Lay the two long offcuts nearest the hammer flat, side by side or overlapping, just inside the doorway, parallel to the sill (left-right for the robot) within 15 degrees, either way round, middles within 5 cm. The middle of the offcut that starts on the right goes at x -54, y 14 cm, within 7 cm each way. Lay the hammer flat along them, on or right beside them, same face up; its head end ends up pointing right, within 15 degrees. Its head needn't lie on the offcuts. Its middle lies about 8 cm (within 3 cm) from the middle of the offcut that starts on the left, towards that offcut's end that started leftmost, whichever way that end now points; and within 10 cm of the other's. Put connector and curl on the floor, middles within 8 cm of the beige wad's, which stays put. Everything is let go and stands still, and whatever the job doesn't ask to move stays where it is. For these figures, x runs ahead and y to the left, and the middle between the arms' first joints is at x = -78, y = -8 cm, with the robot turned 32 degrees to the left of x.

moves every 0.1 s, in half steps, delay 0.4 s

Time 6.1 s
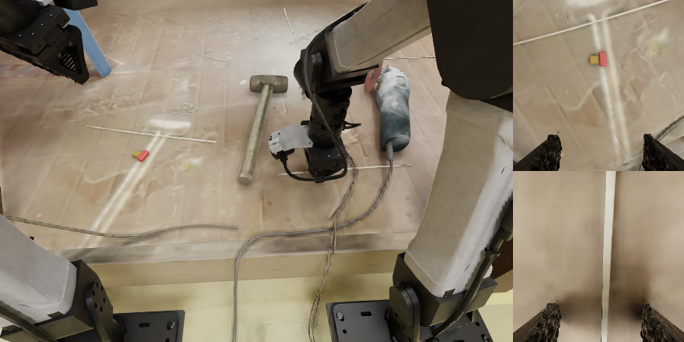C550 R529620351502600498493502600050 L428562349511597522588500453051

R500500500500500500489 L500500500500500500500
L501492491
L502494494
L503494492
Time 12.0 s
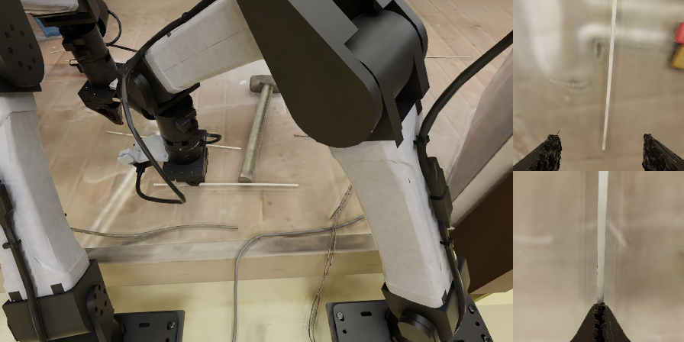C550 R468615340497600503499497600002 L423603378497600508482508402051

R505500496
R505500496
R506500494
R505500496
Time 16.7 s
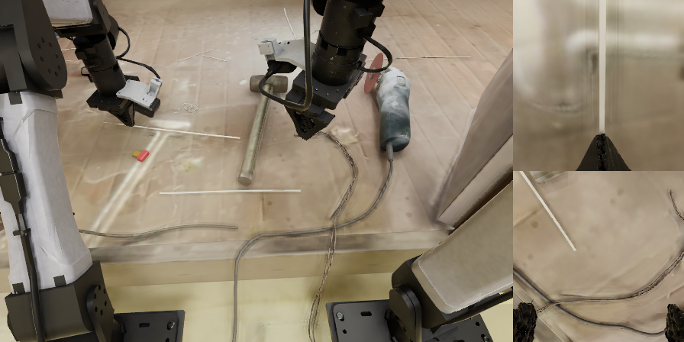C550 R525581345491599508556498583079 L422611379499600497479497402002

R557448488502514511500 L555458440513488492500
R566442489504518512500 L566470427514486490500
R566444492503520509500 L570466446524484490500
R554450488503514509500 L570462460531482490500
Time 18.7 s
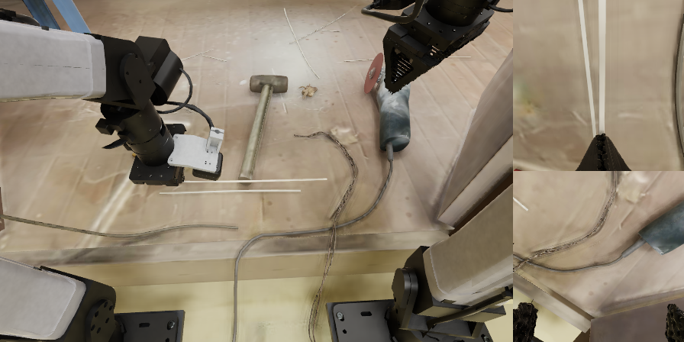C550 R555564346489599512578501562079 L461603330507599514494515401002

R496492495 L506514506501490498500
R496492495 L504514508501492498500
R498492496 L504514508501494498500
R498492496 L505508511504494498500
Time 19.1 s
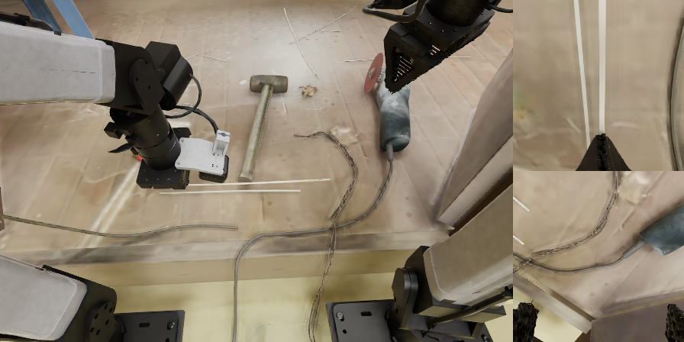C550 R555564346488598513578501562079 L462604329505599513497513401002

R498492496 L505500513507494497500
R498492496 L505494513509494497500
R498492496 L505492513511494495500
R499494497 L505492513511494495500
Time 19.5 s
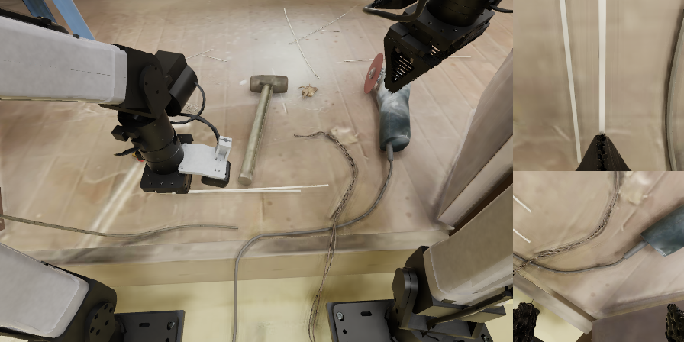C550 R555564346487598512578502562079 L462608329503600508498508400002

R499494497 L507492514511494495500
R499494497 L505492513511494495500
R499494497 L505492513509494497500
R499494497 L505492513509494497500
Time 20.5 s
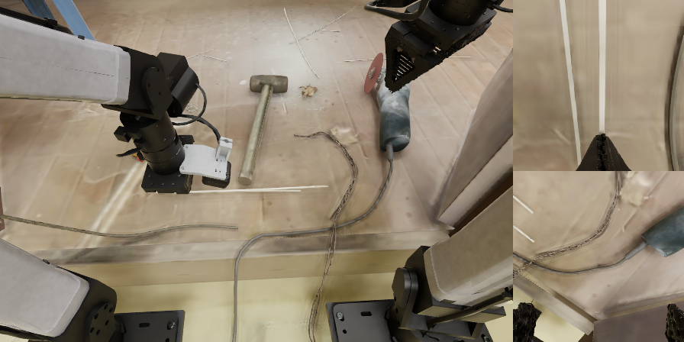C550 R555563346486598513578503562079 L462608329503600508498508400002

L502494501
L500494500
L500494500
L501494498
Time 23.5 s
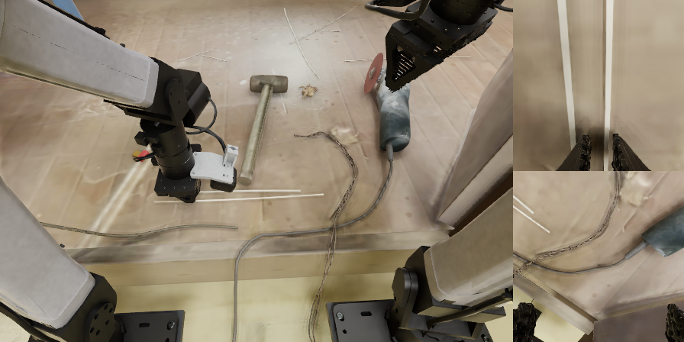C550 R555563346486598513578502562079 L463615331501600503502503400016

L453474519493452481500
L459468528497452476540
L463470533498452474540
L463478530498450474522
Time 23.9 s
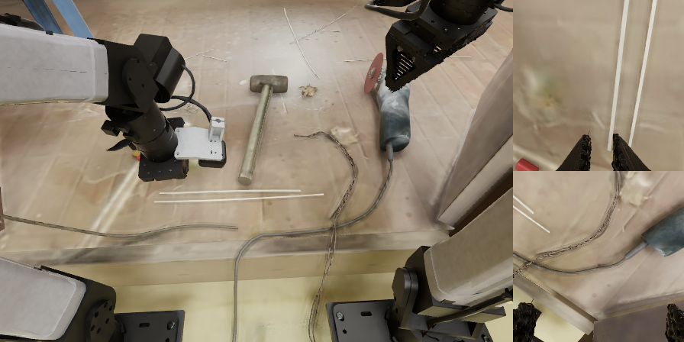C550 R555563346486598513578502562079 L460603335506597522512521403016

L464484529496450473500
L464486531499450473500
L464486536503450473500
L463486540505450475500
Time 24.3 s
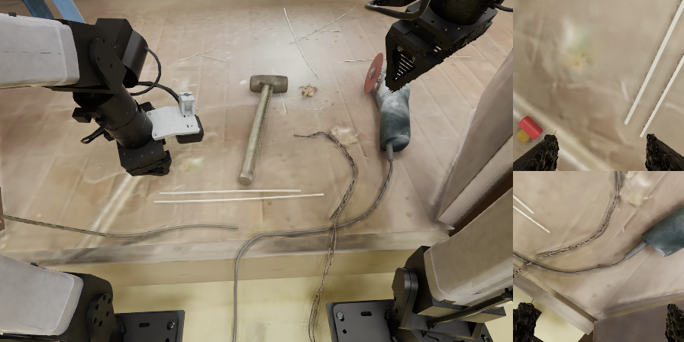C550 R555563346486598513578502562079 L451599340507597525538521410055

L463486545510450475500
L460482555514448476500
L457482560517448478500
L457480563519450479500
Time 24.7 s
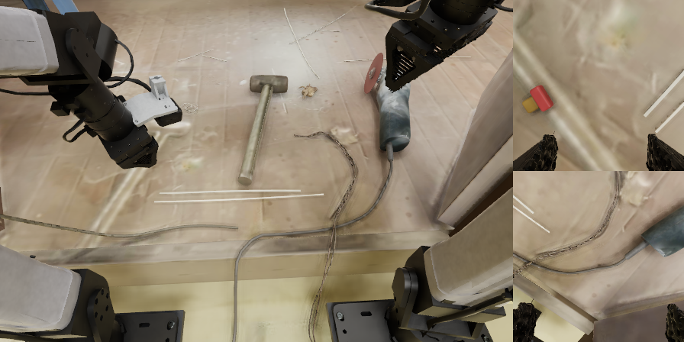C550 R555563346486598513578502562079 L444598343509596526562515423056

L457480563521452480500
L471480553518466483500
L479492546515474486500
L485500540509480490500
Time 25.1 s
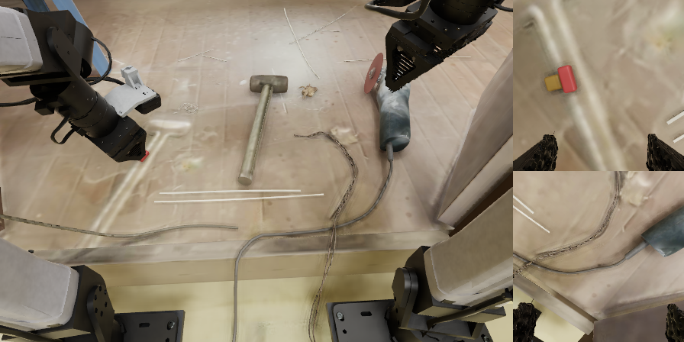C550 R555563346486598513578502562079 L437598347509595531581511442056

L486508539507482490500
L485504536507486493500
L488500533507490493500
L489498531506494494500
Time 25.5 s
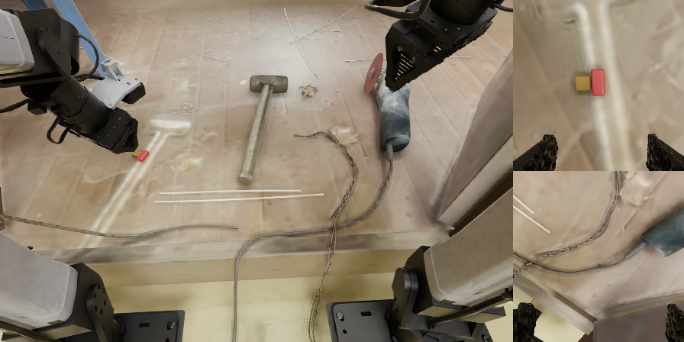C550 R555563346486598513578502562079 L433599350507593535590509458056

L491502528505496496500
L494504527505498496500
L493504524505498496500
L493500524505498496500
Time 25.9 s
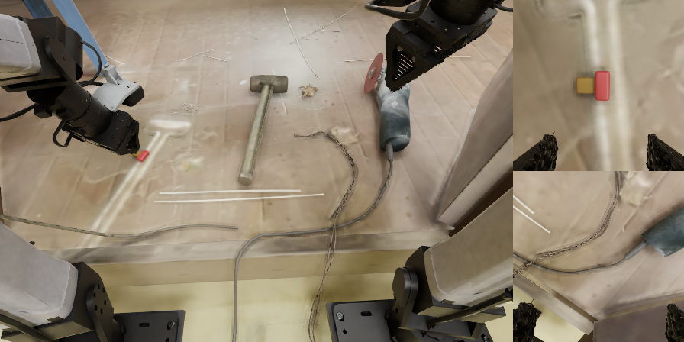C550 R555563346486598513578502562079 L432602352507594534593506464056

L493494524507498497500
L493492524507498497500
L493488524508498498500
L493488524508498498500
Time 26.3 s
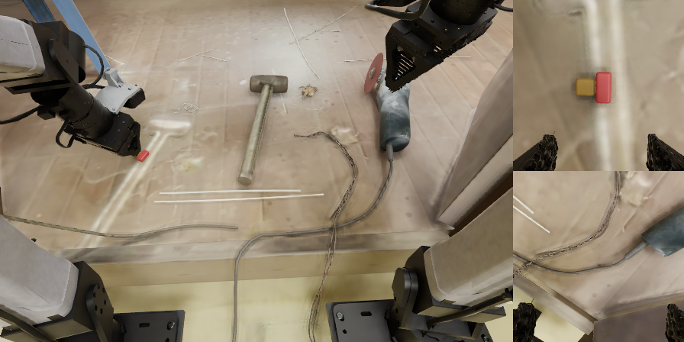C550 R555563346486598513578502562079 L432604352508594532593505464056

L493490524507498497500
L493490524507500497500
L493490524508500498500
L495490521507500497500
L494490520507500497500
L494490520507500497500
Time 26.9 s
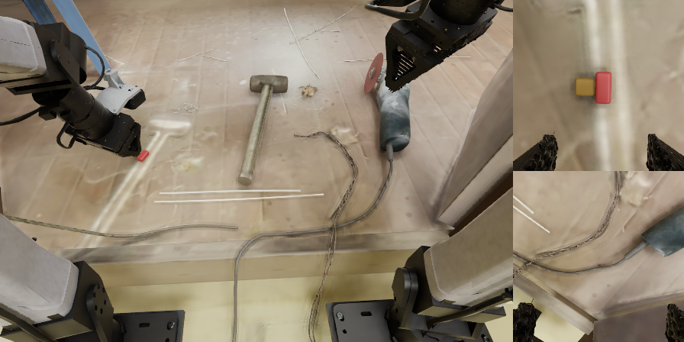C550 R555563346486598513578502562079 L432604352508594532593504464056

L494490520507500497500
L494490520507500497500
L494490520507500497500
L497492519507500497500
L500494514507500497500
L502498508
L502498504
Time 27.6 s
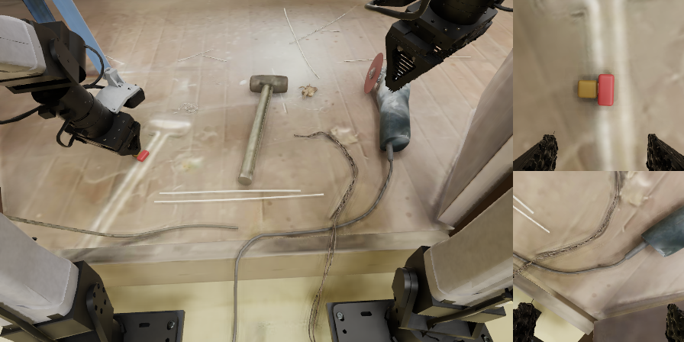C550 R555563346486598513578502562079 L432604353508594532594505465056

L502500504
hold
hold
L504522508492500497500
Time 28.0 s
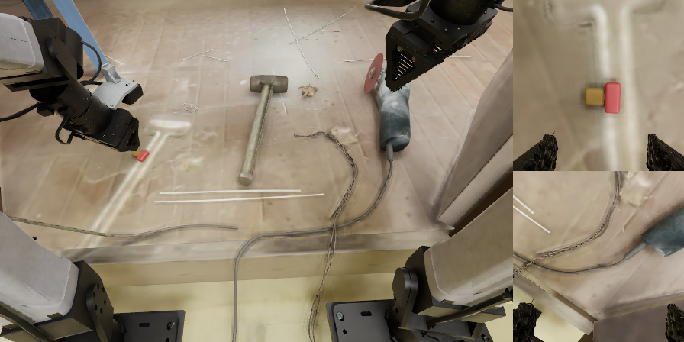C550 R555563346486598513578502562079 L431603355508594535594505465056

L507546512486498495500
L508560517482496495500
L509562516481496497500
L508548513487496498500
L508536510493498500500
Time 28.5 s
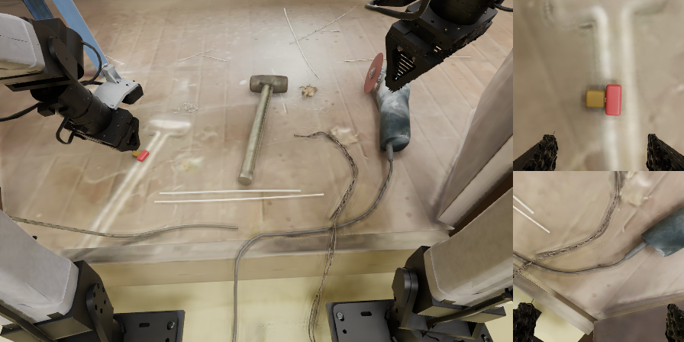C550 R555563346486598513578502562079 L431605356508594533594504465056

L505532503494498501500
L503532502
L504536501493500503500
L504536498493500503500
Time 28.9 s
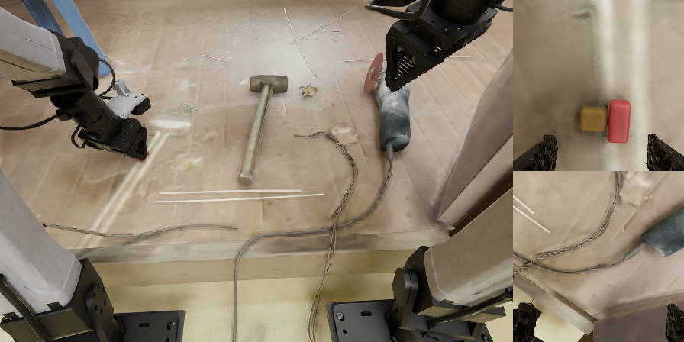C550 R555563346486598513578502562079 L431614358511596524594498467056

L506530494493500503460
L507530490492500502460
L508524481489502502462
L509524480489502502470
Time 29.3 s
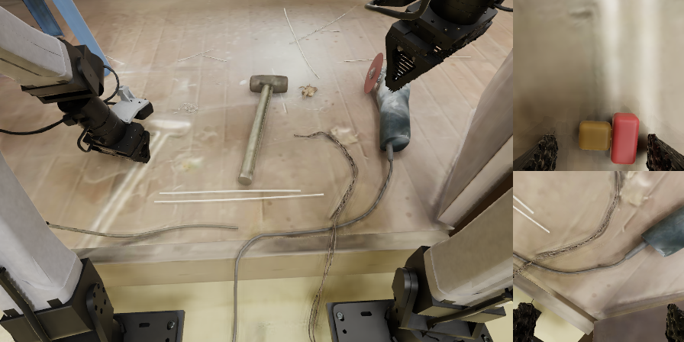C550 R555563346486598513578502562079 L431618359511597524595497468056

L509524480489500502470
L508524481489500502470
L509496480494502501490
L509470480501502503490
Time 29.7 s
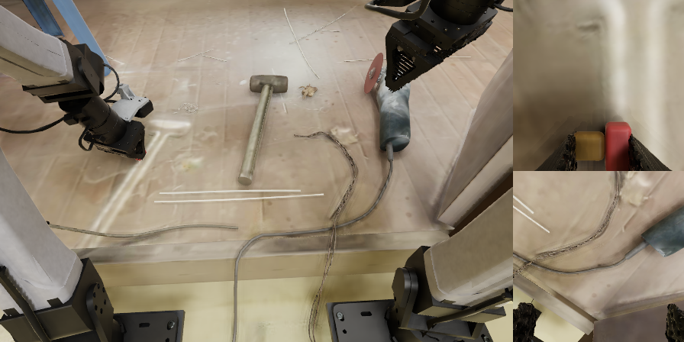C550 R555563346486598513578502562079 L431618360510596525595498468031

L509432480509502504490
L511396481518502505490
L541392489519504503490
L573412496517506500490
L597460500506508494490
L599488504502506494490
L589498512501502496490
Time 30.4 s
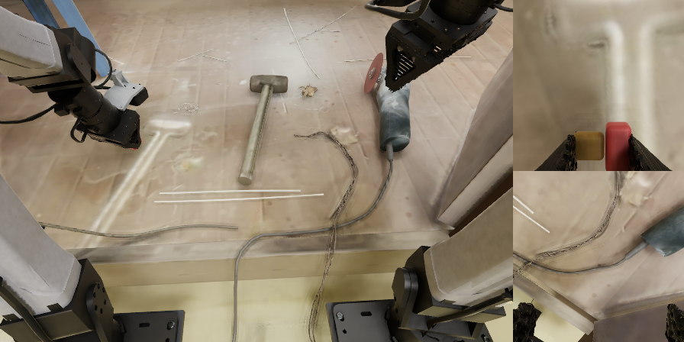C550 R555563346486598513578502562079 L431607362508593535595503468031

L560498511
L556498521504498498490
L558498532508498498490
L574498540510500500490
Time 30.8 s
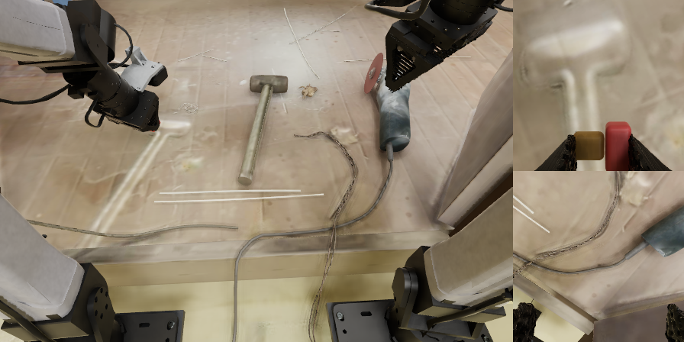C550 R555563346486598513578502562079 L445600364513591540592504462031

L560496536510500500490
L558492539510498500490
L559492542510498500490
L572492546511500498490
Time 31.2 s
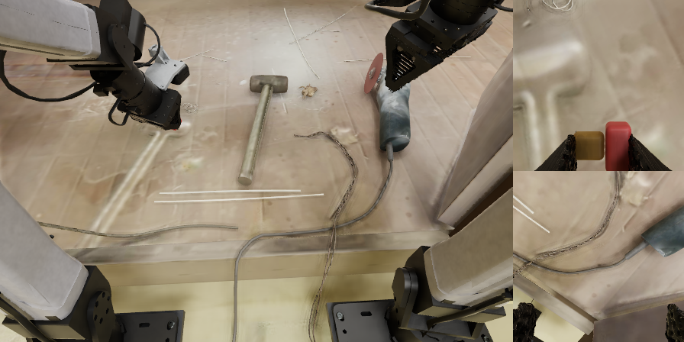C550 R555563346486598513578502562079 L455600366517590540591501460031

L560494536510500500490
L560496533510500500490
L562496537511500498490
L578494545514502497490
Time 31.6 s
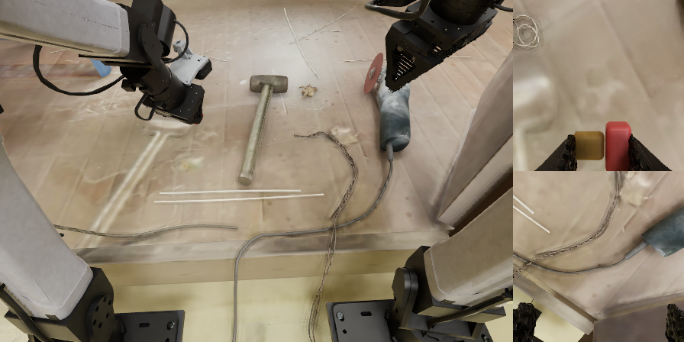C550 R555563346486598513578502562079 L466601370520589542590500457031

L562494537511500498490
L562494537511500498490
L564492541511498498490
L580494547513500499490
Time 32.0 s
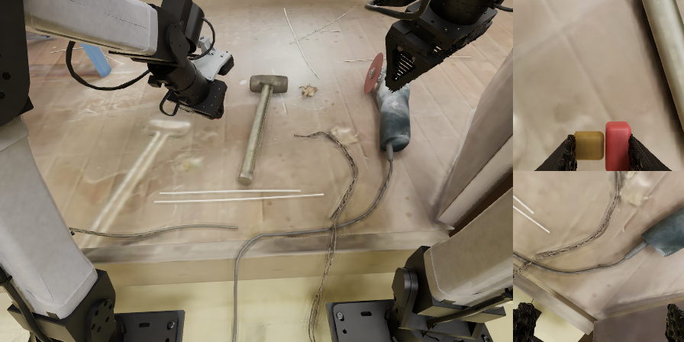C550 R555563346486598513578502562079 L477601375523587543589499454031

L566496535511500498490
L564496534511500498490
L565496536511500498490
L577494547514500497490
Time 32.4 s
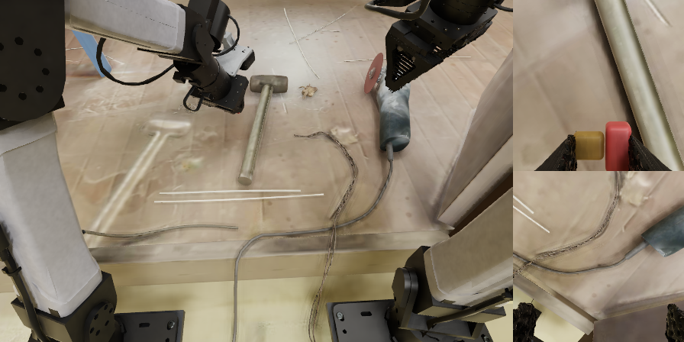C550 R555563346486598513578502562079 L487601379527585545587498452031

L566494535511502498490
L565496532511500498490
L567496536511500498490
L582496543512502496490
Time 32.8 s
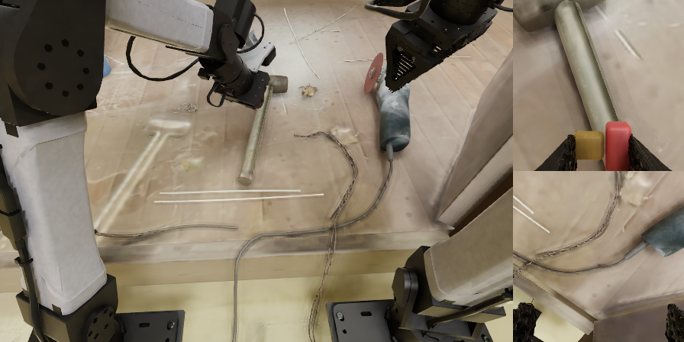C550 R555563346486598513578502562079 L498601384531583546586497449031

L566498530511502498490
L565502529508500498490
L565504532508500498490
L572506539508500498490
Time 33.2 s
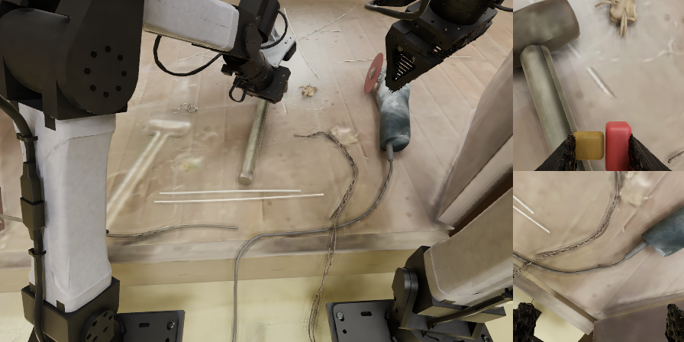C550 R555563346486598513578502562079 L509601389534581548584497446031

L555510523
L541522511
L529528507499496504490
L526534508499496504490
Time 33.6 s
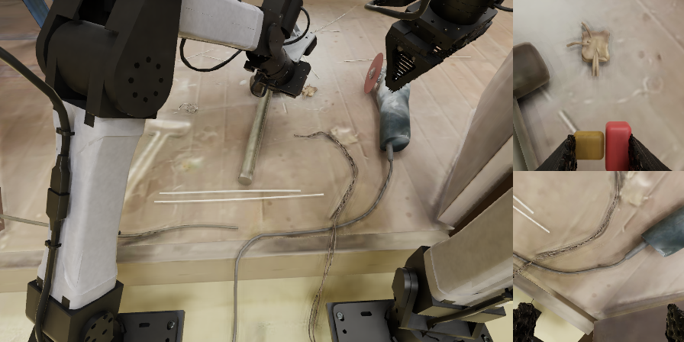C550 R555563346486598513578502562079 L520601394538578550582496443031

L524534504498496506490
L522530503498496506490
L519522503500496507490
L515520503500496507490
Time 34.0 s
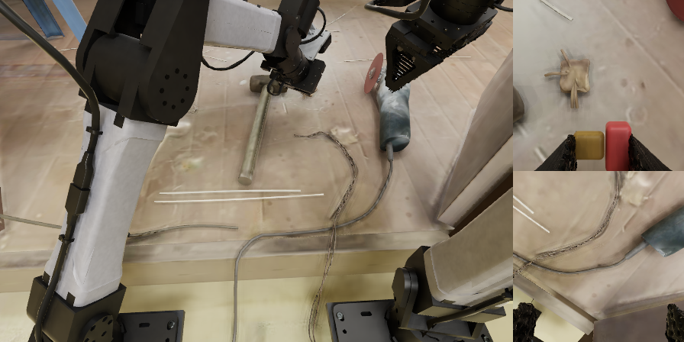C550 R555563346486598513578502562079 L527603397541576551581496442031

L512524501500496507490
L511528498498496506490
L511528498498496506490
L509522497498496506490
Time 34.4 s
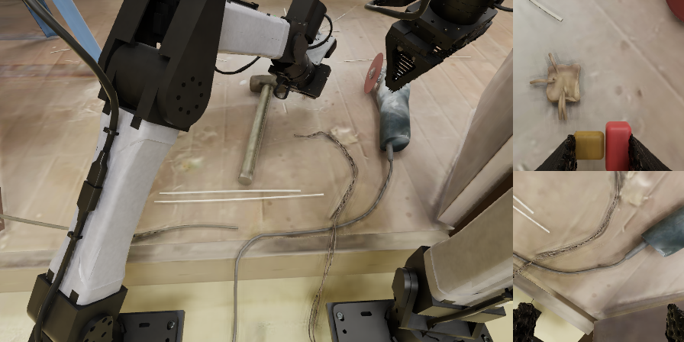C550 R555563346486598513578502562079 L531606398541576551581495442031

L507516497500496507490
L505512496500496507490
L502512497500496507490
L503514495498496506490
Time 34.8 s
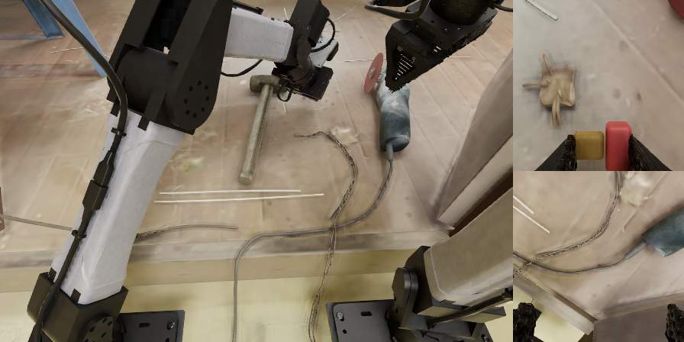C550 R555563346486598513578502562079 L532608399540576550581495442031

L502516494498496506490
L502516494498496506490
L502516494498496506490
L502516494498496506490
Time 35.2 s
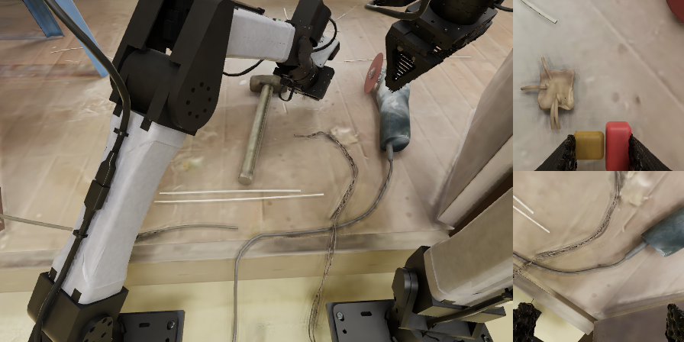C550 R555563346486598513578502562079 L532607399540576551581496442031

L502516494498496506490
L502516494498498506490
L502516494498498506490
L502514494498498506490
L501510496501498506490
L501508498
L501508498
L502508497
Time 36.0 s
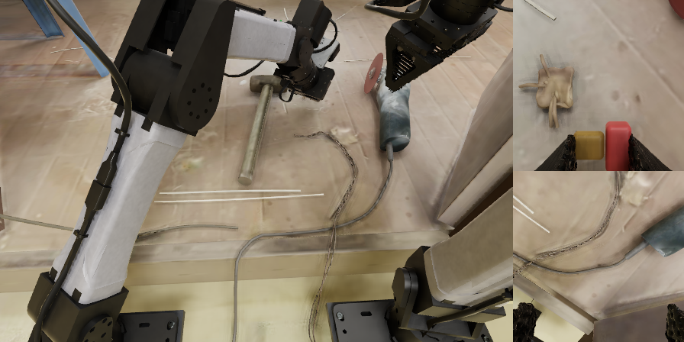C550 R555563346486598513578502562079 L532608399540577550582496443031

L502508497
L502508497
L502508497
L502508497
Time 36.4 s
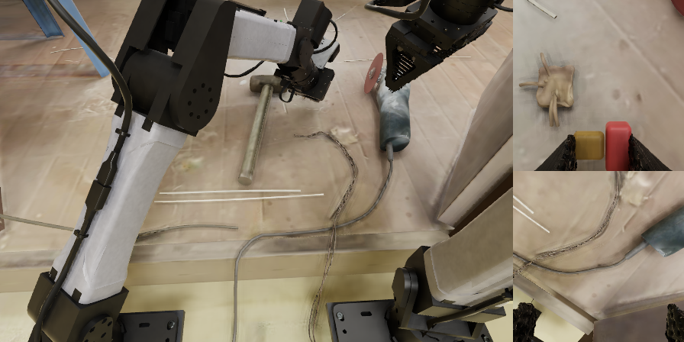C550 R555563346486598513578502562079 L532608399539577551582496443031

L502508497
L502508497
L502508497
L502508497
L499508497
L497508501
L497506501
L497506501
L497504501
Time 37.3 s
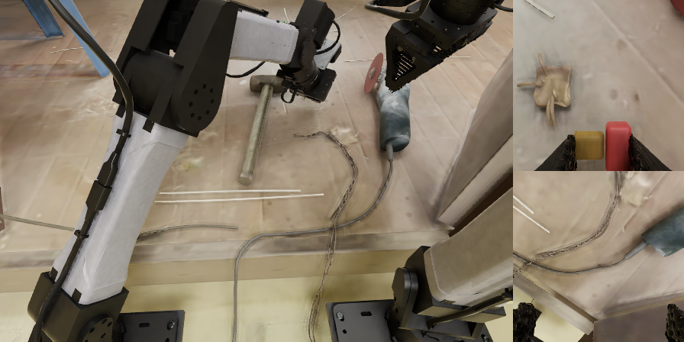C550 R555563346486598513578502562079 L533608399538577551582497443031

L497504501
L497504501
L499524497496500502490
L501544496
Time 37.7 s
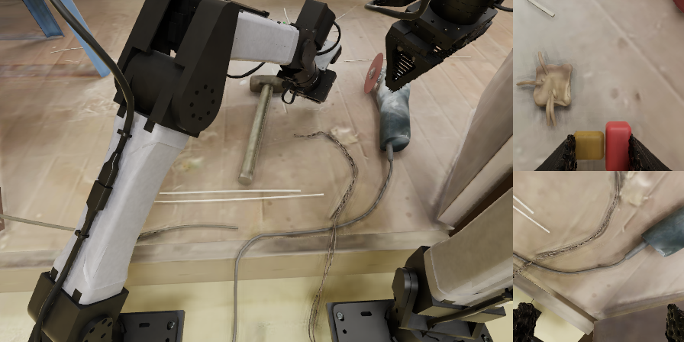C550 R555563346486598513578502562079 L533609399537577551582498443031

L502552494493500503490
L503550495
L506538499497500501490
L506528502
L505520503500498500514
L503520499500498500513
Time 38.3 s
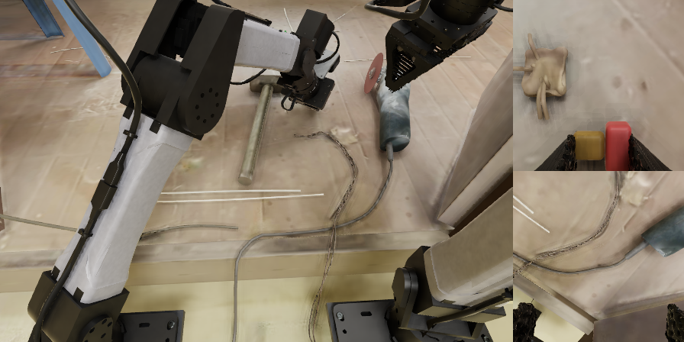C550 R555563346486598513578502562079 L532615398536580549582498443031

L501520498497500501512
L499518497
L499516497
L498516499
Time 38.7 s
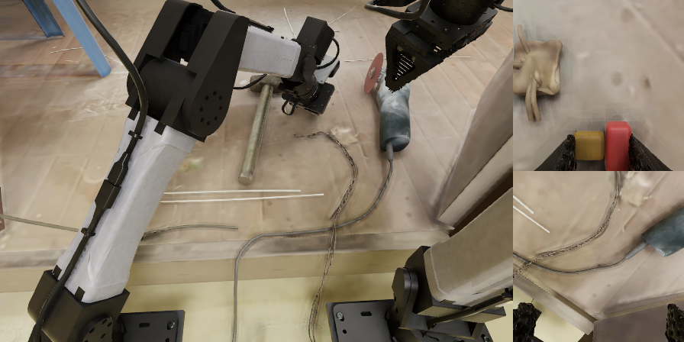C550 R555563346486598513578502562079 L533617398536580549582498443037

L498494499499500497500
L498472499502500497500
L496438499506498494500
L493406500510498492500
L458382508507484493500
L426360517504472493500
L407366524499464494500
L390390527495460497500
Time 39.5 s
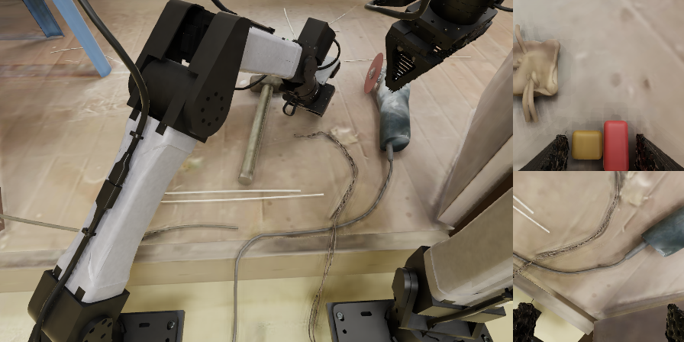C550 R555563346486598513578502562079 L533617398535580549582498443043

L392414524491462499500
L401424518490464500520
L414420512493468500520
L426416510497470498511
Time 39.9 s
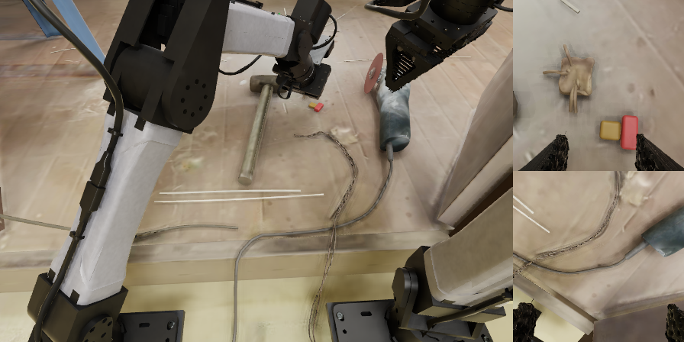C550 R555563346486598513578502562079 L527605399532579553588497452043

L438424506499476497500
L445440504498480499500
L452446506498484499500
L458448508499486497500
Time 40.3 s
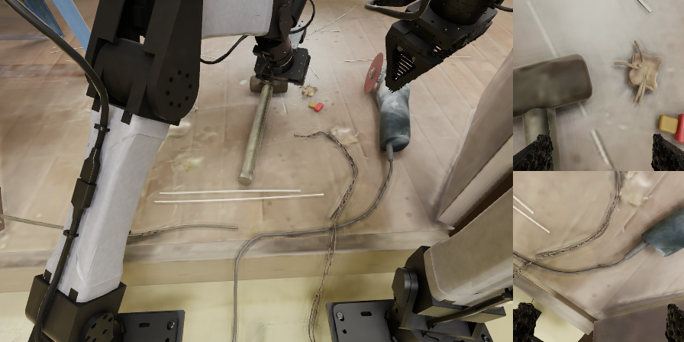C550 R555563346486598513578502562079 L514601403521582552594496468062

L461456508499486497500
L469472503498490499500
L476480500497492501500
L480484501499494502500
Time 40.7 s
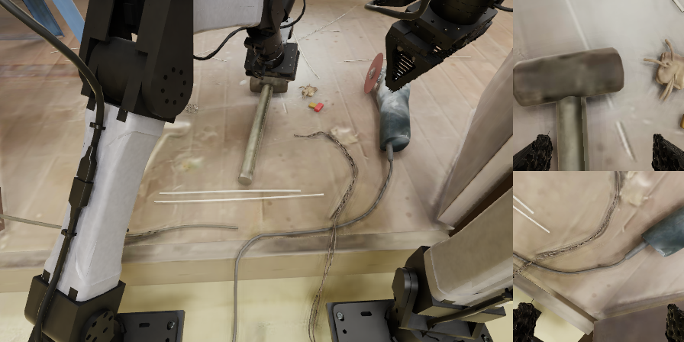C550 R555563346486598513578502562079 L508599404516585551597496476062

L482490502
L482496502
L483496500
L483496500
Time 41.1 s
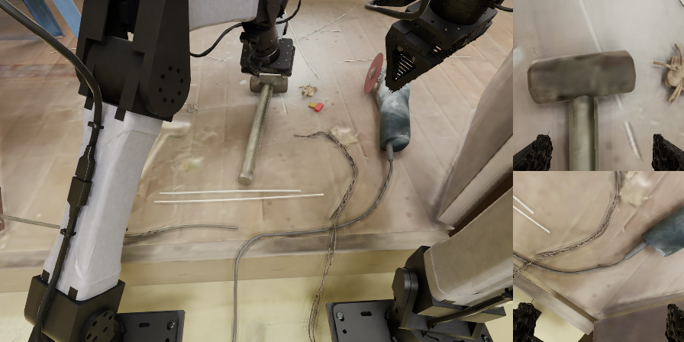C550 R555563346486598513578502562079 L506598404515585550598495479062

L484496502
L484496502
L484496502
L484496502
L484496502
L484496502
L484496502
L484496502
L486496500
L491496499
L497496498
L501496496
